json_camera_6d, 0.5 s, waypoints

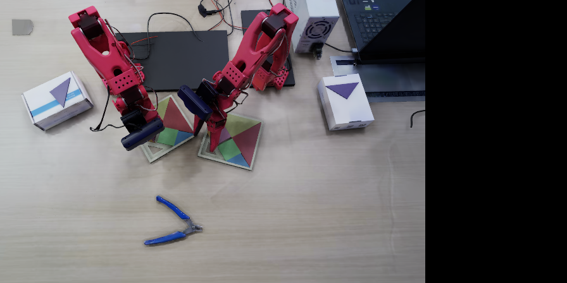R -148 -33 651, -1 35 94, -85 50 -20, 31. L -29 -12 647, -41 63 66, -64 -71 29, 53. Camera 622, 1 -34 -94
{"right": {"position": [-0.148, -0.033, 0.651], "rotation": [0.532, 0.795, -0.290, -0.847, 0.495, -0.196], "gripper": 0.031}, "left": {"position": [-0.029, -0.012, 0.647], "rotation": [-0.656, 0.301, -0.693, -0.636, -0.715, 0.292], "gripper": 0.053}}

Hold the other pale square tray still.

{"right": {"position": [-0.135, -0.037, 0.652], "rotation": [0.535, 0.792, -0.293, -0.845, 0.498, -0.196], "gripper": 0.047}, "left": {"position": [-0.029, -0.012, 0.647], "rotation": [-0.655, 0.301, -0.693, -0.636, -0.714, 0.292], "gripper": 0.053}}
